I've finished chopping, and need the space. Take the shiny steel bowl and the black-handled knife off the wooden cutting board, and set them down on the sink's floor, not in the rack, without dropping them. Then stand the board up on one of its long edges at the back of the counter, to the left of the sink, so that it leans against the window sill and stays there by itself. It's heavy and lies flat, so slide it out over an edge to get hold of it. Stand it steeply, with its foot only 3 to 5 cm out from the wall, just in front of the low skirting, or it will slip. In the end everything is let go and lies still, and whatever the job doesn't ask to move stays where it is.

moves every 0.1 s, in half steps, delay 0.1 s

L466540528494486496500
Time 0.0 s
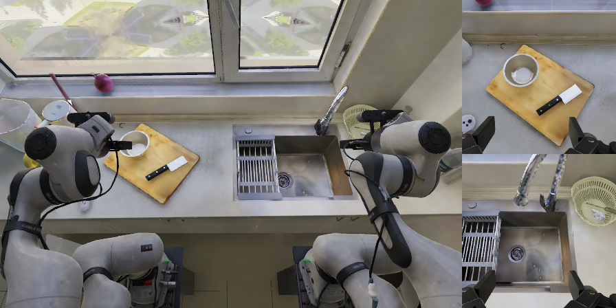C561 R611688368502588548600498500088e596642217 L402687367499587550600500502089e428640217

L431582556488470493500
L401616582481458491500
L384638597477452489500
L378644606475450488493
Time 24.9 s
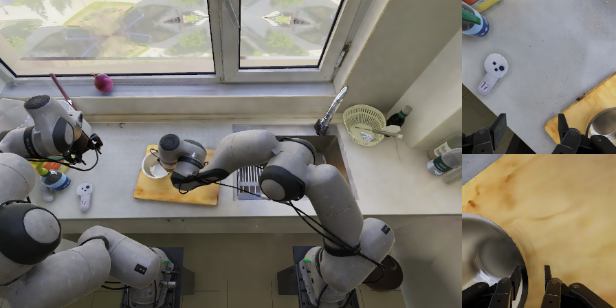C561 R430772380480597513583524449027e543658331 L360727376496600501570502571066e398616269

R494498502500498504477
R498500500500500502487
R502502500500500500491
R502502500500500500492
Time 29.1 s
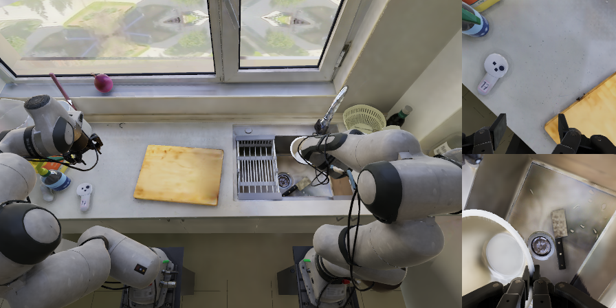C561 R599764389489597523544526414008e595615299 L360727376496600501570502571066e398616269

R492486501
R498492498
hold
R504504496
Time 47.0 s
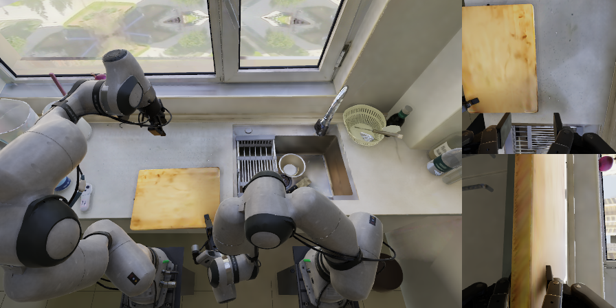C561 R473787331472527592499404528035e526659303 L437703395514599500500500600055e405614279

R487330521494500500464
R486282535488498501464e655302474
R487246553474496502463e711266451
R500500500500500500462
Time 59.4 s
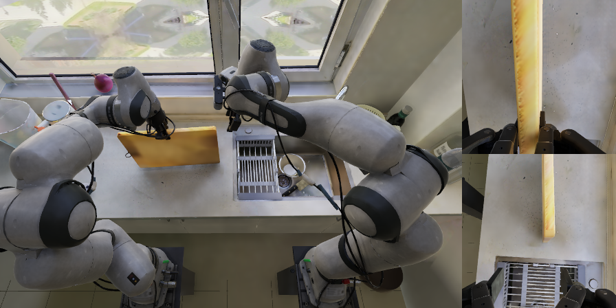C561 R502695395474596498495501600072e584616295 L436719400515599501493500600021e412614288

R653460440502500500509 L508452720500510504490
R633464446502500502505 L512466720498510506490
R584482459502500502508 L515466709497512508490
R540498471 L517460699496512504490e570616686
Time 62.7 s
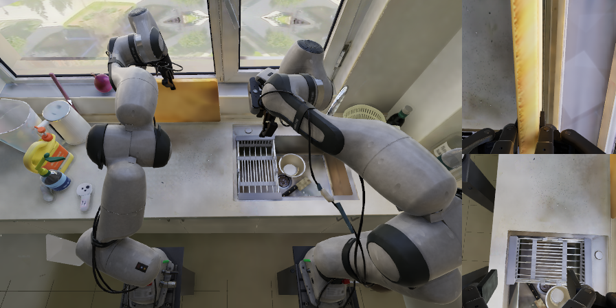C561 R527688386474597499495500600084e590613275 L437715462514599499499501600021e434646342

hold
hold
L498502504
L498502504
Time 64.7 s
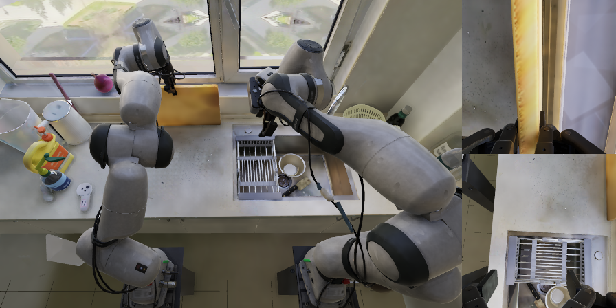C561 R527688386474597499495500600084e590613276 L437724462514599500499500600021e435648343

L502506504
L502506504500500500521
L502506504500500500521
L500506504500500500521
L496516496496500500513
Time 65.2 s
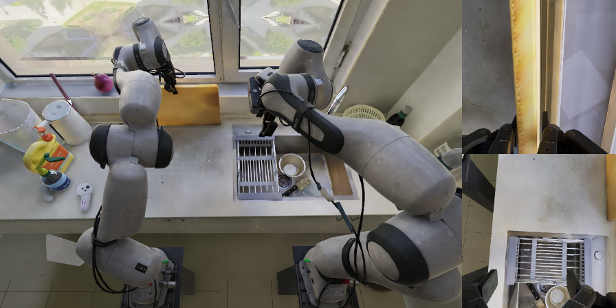C561 R527688386474597499495500600084e590613276 L438722464514599502499498600032e435647343

L493536520502500502506
L493542549508500501500
L494538563514502501500
L494532565514502503500
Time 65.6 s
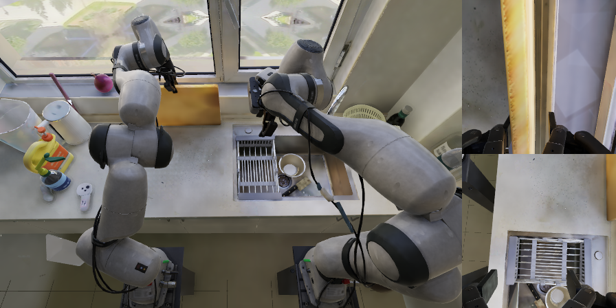C561 R527688386474597499495500600084e590613276 L438722466515599505499495600043e435648343

L496530558512502503505
L497526552510502503505
L499524540508502501507
L498524530
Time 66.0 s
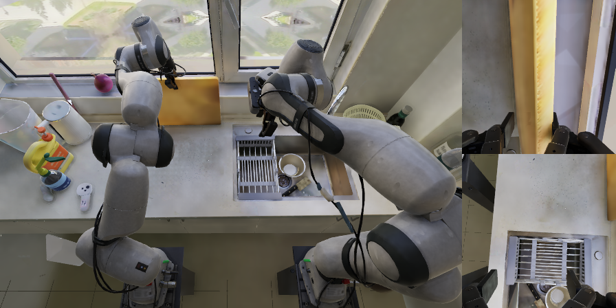C561 R527688386474597499495500600084e590613276 L437723474515598512499488599048e434651345

L497522518
L497522514
L497522510500500502512
L497524510500500502512
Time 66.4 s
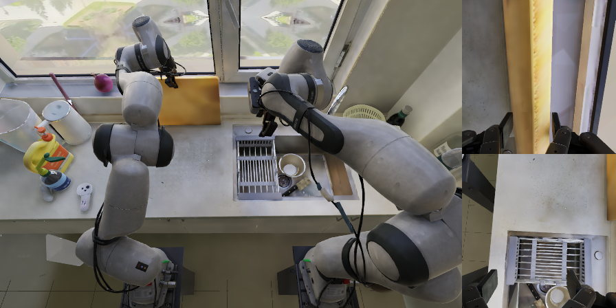C561 R527688386474597499495500600084e590613276 L437723476515598514499486599053e434652346

L497524508500500502509
L499522508
L498468504506500502500
L500412502514500501500
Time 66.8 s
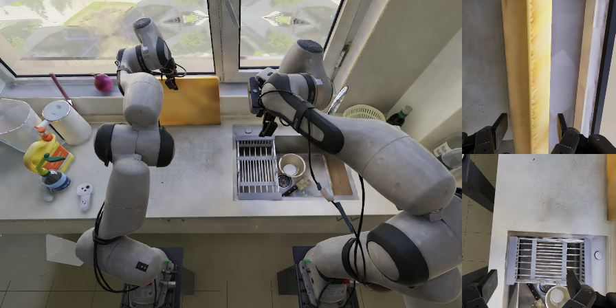C561 R527688386474597499495500600084e590613276 L437725476514598514499486599064e434653346

L499376478518500501500
L495360448520500501500
L487388393518500501506
L486436381510500501506
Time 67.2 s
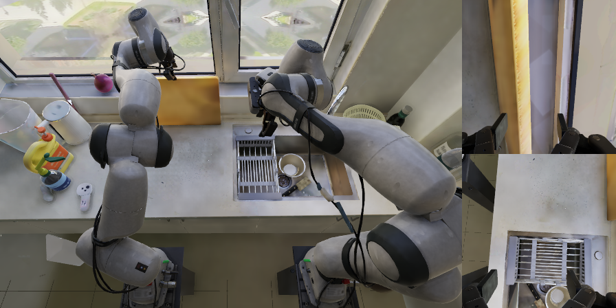C561 R527688386474597499495500600084e590613276 L437709479514596526499474597064e434646342

L485466331508502499500
L486484307508502498506
L487486286508502498506
L492492282506504494510
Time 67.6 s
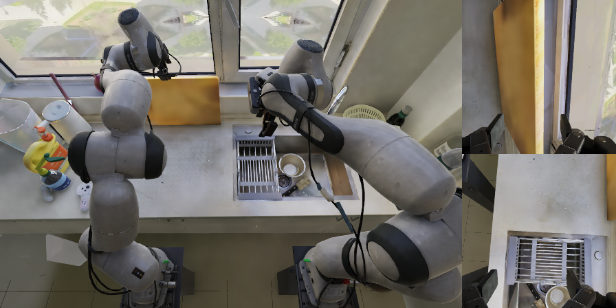C561 R527688386474597499495500600084e590613276 L434697468510593536500464593074e434629324

L497508288501502492506
L504520341499502490507
L511524395497502490500
L512524437498502494500
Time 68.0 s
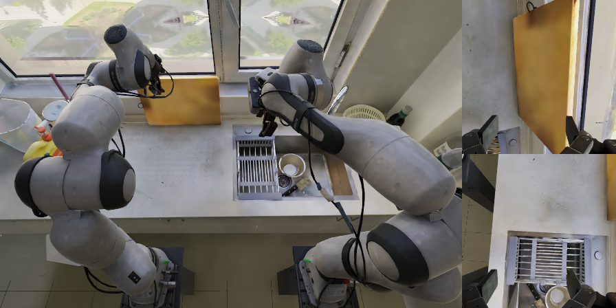C561 R527688386474597499495500600084e590613276 L432693446512592538500461592083e424617303

L510524461
L506522472
L504518474
L500516474
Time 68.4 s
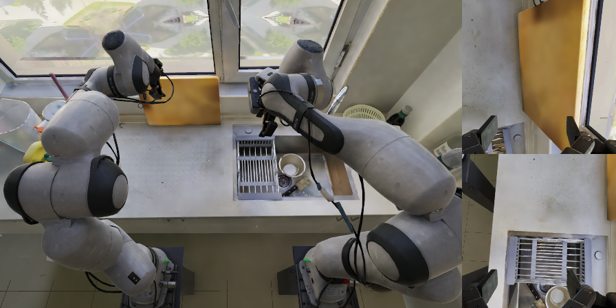C561 R527688386474597499495500600084e590613276 L433695443514591538501461592084e422616300

L498514474
L500512476
L501506482
L501500488
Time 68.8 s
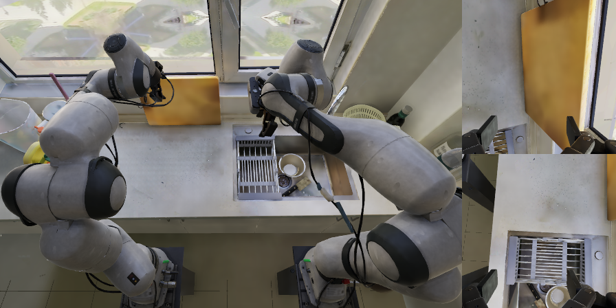C561 R527688386474597499495500600084e590613276 L433697441513592537500462593084e421616299

L500498496
hold
hold
L500500504
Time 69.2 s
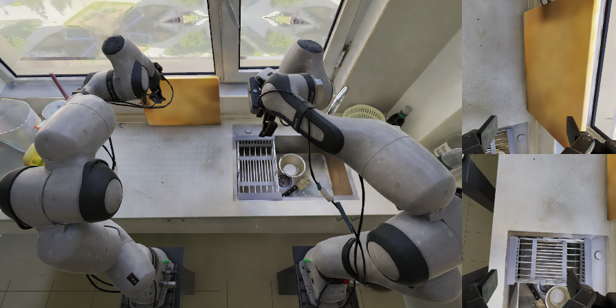C561 R527688386474597499495500600084e590613276 L433696440514592537500462593084e420615297

L500500504
L498500504
L498500504
L498500504
L498500504
L498500504
L498500504
L498500504
L498500504
L498500504
L498500504
L498500504
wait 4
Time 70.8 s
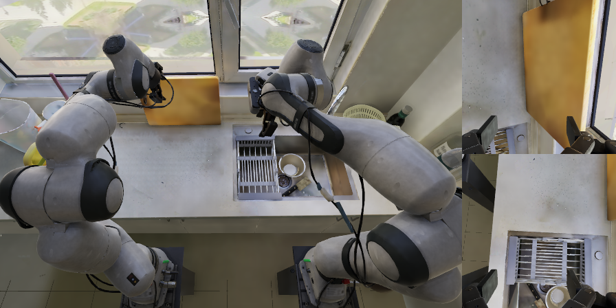C561 R527688386474597499495500600084e590613276 L433696440513592538500462593084e420615298

hold
hold
hold
hold
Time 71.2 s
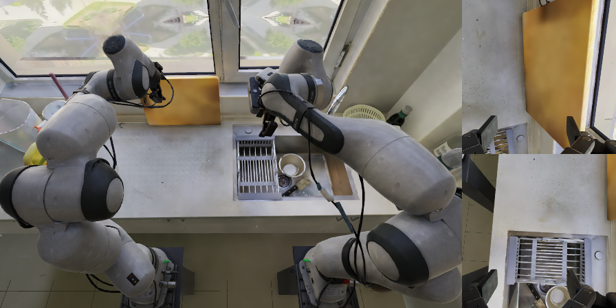C561 R527688386474597499495500600084e590613276 L433696440513592538500462593084e420615298

hold
hold
hold
hold
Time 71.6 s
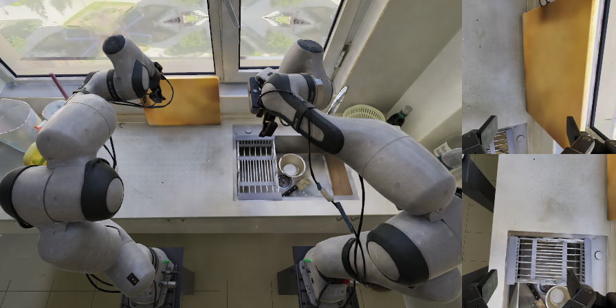C561 R527688386474597499495500600084e590613276 L433696440513592538500462593084e420615298

done
